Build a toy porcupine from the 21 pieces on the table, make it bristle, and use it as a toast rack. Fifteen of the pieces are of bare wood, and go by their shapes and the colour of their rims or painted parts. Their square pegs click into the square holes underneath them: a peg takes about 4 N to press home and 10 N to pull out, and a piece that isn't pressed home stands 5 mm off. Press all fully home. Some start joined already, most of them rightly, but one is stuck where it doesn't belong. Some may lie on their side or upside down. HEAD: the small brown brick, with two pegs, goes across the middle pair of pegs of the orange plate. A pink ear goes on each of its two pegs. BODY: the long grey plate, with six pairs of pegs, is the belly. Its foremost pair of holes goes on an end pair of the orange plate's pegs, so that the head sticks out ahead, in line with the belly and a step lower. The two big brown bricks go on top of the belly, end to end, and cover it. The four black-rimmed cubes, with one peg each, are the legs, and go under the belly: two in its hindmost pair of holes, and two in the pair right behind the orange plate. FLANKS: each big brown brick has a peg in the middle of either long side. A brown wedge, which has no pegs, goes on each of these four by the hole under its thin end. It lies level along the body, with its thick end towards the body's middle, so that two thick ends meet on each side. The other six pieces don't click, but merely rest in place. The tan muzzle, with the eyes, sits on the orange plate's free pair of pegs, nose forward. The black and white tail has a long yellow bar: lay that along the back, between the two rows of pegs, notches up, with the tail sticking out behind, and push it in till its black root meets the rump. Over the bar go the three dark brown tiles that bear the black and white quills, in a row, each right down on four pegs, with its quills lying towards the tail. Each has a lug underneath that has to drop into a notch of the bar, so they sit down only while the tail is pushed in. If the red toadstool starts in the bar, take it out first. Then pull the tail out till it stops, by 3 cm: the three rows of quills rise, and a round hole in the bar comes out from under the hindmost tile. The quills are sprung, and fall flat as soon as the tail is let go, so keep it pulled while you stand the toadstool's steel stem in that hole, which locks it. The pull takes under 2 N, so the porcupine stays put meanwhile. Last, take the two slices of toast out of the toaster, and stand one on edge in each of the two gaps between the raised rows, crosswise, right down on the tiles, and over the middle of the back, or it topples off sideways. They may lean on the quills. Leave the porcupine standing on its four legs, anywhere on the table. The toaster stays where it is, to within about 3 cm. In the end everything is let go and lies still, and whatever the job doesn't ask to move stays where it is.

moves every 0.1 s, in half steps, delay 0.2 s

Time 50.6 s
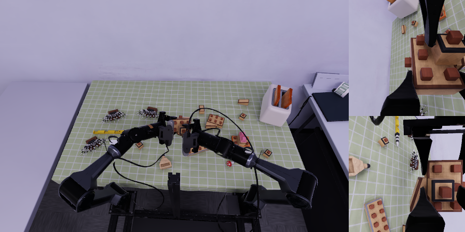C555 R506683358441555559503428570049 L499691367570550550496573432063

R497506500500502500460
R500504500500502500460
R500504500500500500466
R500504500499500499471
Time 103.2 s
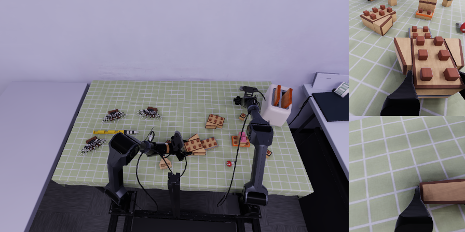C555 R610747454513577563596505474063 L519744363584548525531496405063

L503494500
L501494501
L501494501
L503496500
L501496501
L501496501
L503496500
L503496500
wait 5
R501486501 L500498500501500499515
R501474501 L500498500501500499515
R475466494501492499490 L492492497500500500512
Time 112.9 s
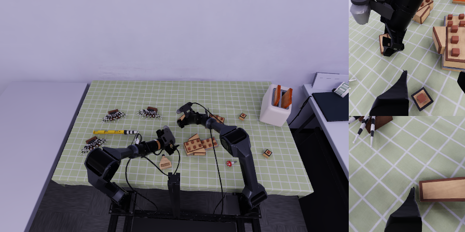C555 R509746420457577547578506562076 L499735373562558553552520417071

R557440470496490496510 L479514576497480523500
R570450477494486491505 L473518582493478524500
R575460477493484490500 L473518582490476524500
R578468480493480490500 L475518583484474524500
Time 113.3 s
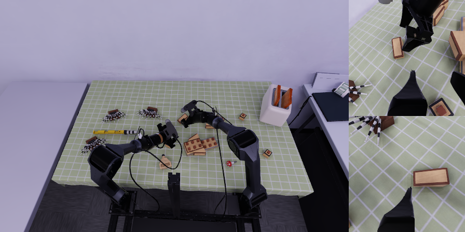C555 R517736415456578545576505565085 L499733385552561559556528422054

R580474478490480490500 L476518582481472524500
R581478480490478490500 L479520579474472519500
R579478481490478490500 L481522578469472519500
R579480487492476489500 L492528566459478515500
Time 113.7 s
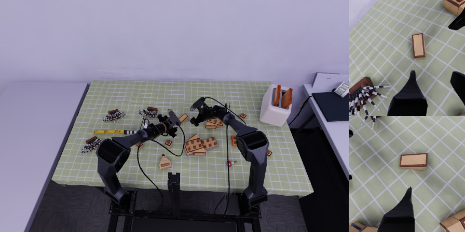C555 R529732413457582538570504571085 L497734399539569561562530427054

R578480491493476490500 L502532554453480512500
R581486491493474487500 L518536533446490508500
R584492491493474487500 L529536516445498503500
R584500491492474486500 L538542499448512501500
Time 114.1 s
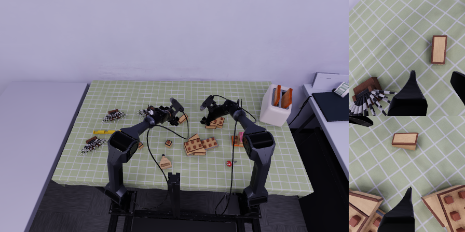C555 R542729412458586528561504579085 L498735412527582551569521431054

R584510491490474487500 L545544489452522499500
R555510494493480490500 L530536485466518500500
R550514494494482491500 L512524483479512501500
R544518494493482493500 L499516484487504501500
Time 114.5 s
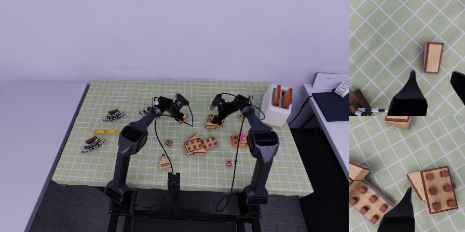C555 R556729412461590520552503586085 L505739414529591529565503424054

R545520495493482493500 L496508490493502501500
R533514496494488494500 L494508491
R524516496496490496500 L494510491
R517518497496490496500 L496508493
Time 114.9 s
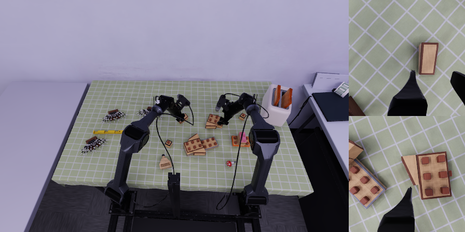C555 R564732411464592514544504590085 L507741413530592523563499422054

R516520499497490497500 L497506494
R514520497497492497500 L499504499
R514518497497494497500 L500500500
R513516499497494497500
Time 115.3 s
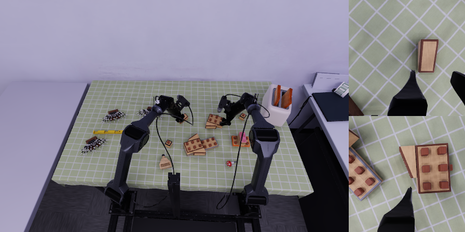C555 R566734411465593511541504591085 L506742412530593521563498422054

R513516499497494497500
R511514497499494499500
R509510497497494500500
R503506497
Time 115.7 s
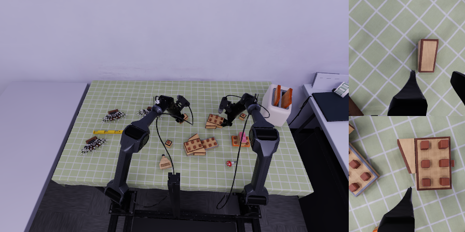C555 R568737411467594510539504592085 L506742412529593521563498422054

R500504497
R500502497
hold
hold
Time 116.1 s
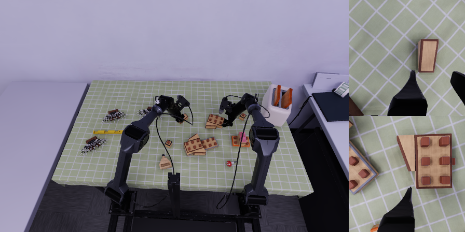C555 R569737411467594509538505593085 L506742412529593521563498422054

hold
hold
hold
hold
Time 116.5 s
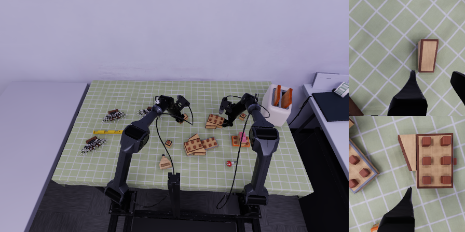C555 R569737411467594508537505593085 L506742412530593521563498422054

R494510500 L503512500
R489518500 L508526500
R486530503 L511536503
R483536503 L513540507
R483538505 L513538507
R482532504 L513530504
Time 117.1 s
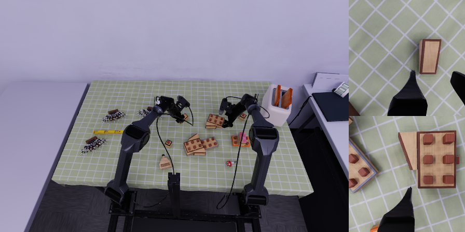C555 R569740411467594507537506593085 L506745413529593521563497423054

R483524503 L513520504
R483520503 L515514504
R484520504 L515514504
R484520504 L517514506
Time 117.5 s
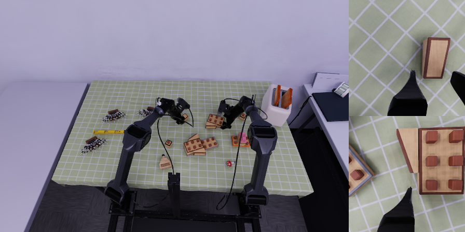C555 R568744411467594507536506593085 L506750413529594520564497423054

R486518503 L517514506
R484516501 L515510504
R487512501 L514506503
R489510500 L513502502
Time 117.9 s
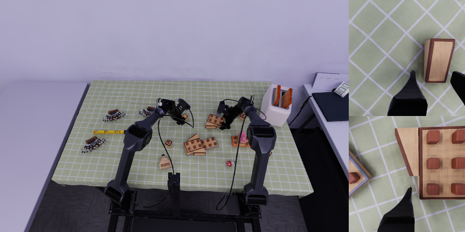C555 R567746412467594507536506593085 L507752414528594520564497423054

R489506500 L513500502
R489506500 L513500502
R490506501 L513500502
R490506501 L511500500
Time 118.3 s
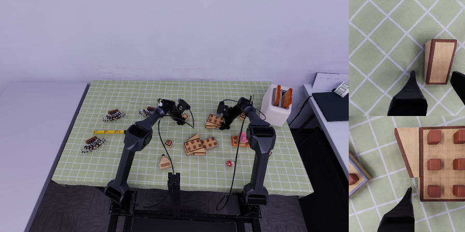C555 R567747412467594507536506593085 L507753414529594520564497423054

R492504500500502503460 L506500500501502499460
R494502500501500501460 L503500500500500500460
R497500500501500501460 L500500500500500500460
R500500500500500500460 L500500500500500500470
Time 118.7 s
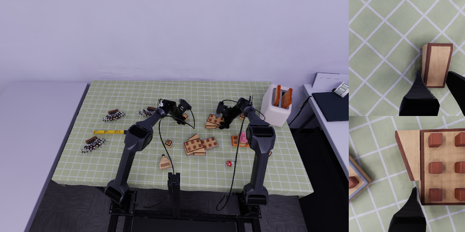C555 R566748412466594507537506593063 L509753414530593521563497422031

R500500500500500500460 L499500499500500500470
R500500500500500500460 L499500499500500500470
hold
hold
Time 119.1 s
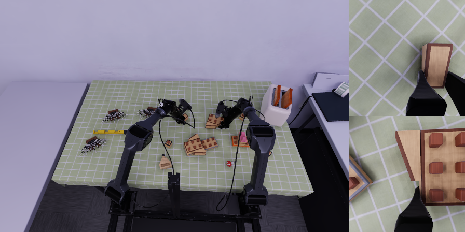C555 R566748412466594507537506593063 L509753414530593521563498422031

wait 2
R500486500 L500486500
R501470501 L500474500
R493448493506490492490 L497468491492488494490
R486426486514480483490 L495462483485476490490
R478416477522470476490 L495464474479466484490
R475422471522466473490 L493468467475462483490
R476436470522466471490 L491476462469462483490
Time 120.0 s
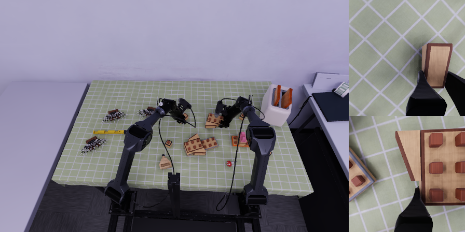C555 R564742411470595509531500595063 L510749413531593519567493427031

R479442473523466469490 L486482457466462483490
R479446476526466469490 L489482455466462483490
R481446477526464469490 L491480453466462483490
R479446478527466471490 L492478452466464483490
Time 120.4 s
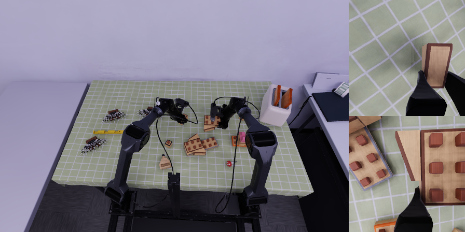C555 R558733404482597514511488599063 L510745408537592513579476444031

R479448478527466471490 L492478452466464483490
R478448477526466472490 L492478452466464483490
R478450477526466472490 L495478452463466483490
R479450478527466471490 L495476452463466483490
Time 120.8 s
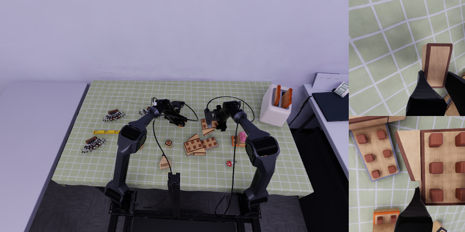C555 R552728398492597523488477597063 L510741401544590506585461466031

R478452480529466472490 L496476450463466483490
R476452481529466472490 L496474450463466483490
R476452481529468472490 L496474450463466483490
R475452480527468474490 L498472452463468483490
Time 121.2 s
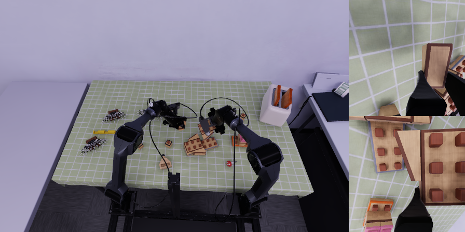C555 R548723392501594533464470588063 L511738395552586500585449491031

R475452480529468475490 L499472453463468483490
R475454480529468475490 L499470453462468484490
R473454481529468475490 L499470453461468482490
R473454481530468474490 L501470455461468482490
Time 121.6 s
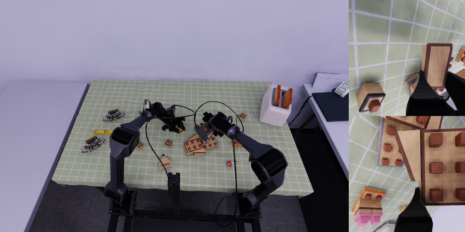C555 R543719386507589544443467575063 L511734389560580495580442517031

R473454481529468475490 L501470455461468482490
R475454480529468475490 L501468458462470484490
R475454480529468475490 L502468459461470482490
R475456480529470475490 L501468460461470482490
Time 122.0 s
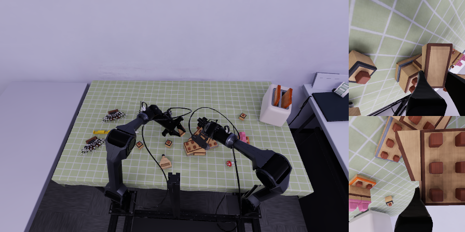C555 R538716380509582557424469557063 L511730384567573492569441543031

R476456481529470475490 L502468462461470482490
R478456480530470474490 L502466462461470482490
R479456478530470474490 L502466465461470482490
R480458480529470472490 L500466466461472482490
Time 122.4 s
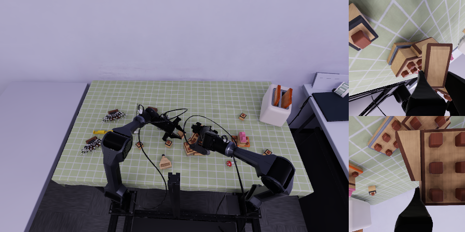C555 R532712375506573568411474536063 L511726379575566492554447565031

R479460481529470472490 L502468467461472482490
R479460481530470474490 L500468469459472481490
R479462481530470474490 L502468470459472481490
R480464483530470474490 L500468472459472481490
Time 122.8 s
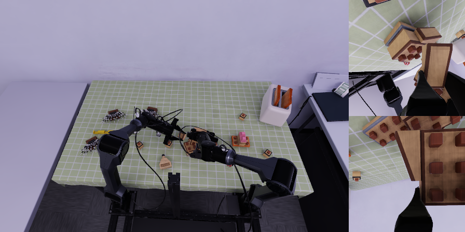C555 R527710370501564577402484515063 L511722376581558493537457582031

R482466484530470474490 L500468475461472482490
R490468493524480482490 L500474480472482485490
R499470501517492492490 L500476483472482485490
R506472509513500496490 L500476483468480484490
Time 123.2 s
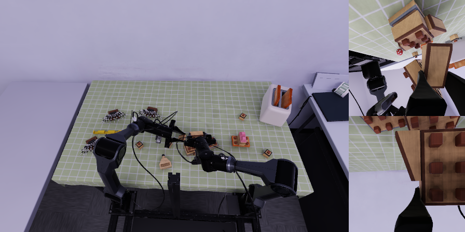C555 R523709365494555583400497495063 L511719373586551497520473594031

R508472511510502499490 L499474482461476482490
R508474511510502499490 L500472483461476482490
R508474511510502499490 L500476486470484487490
R506478509508502500490 L503478486470484487490
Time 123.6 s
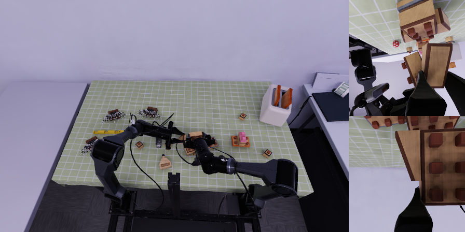C555 R523709364493553584400500491063 L510717371589545501506487599031

R504484507 L503478483466482485490
R501490504 L503482486473486487490
R499494501 L503482489470484487490
L506482489465482487490
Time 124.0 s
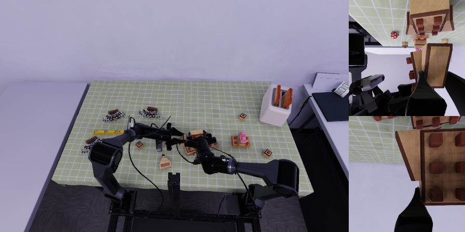C555 R524706365493550586400501492063 L510716370591541504494503600031

L506486489473488490490
L506490492483494494490
L504492493493498496490
L503492494
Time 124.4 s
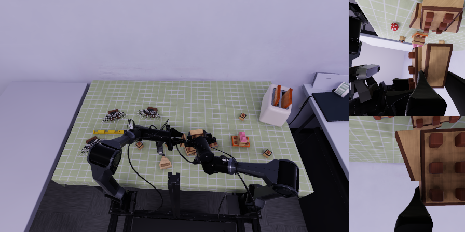C555 R524706365494550586400501492063 L510715369592537507485517597031

L503494494
L502494493
L502494493
L502494493
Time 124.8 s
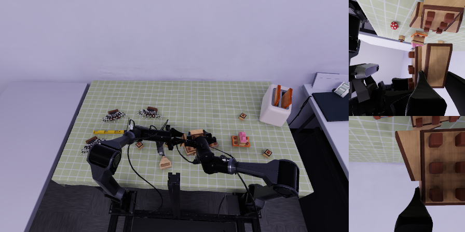C555 R524706366493550586400501492063 L510715369593537508484519597031

L503494494
L501496496
L501498496
hold
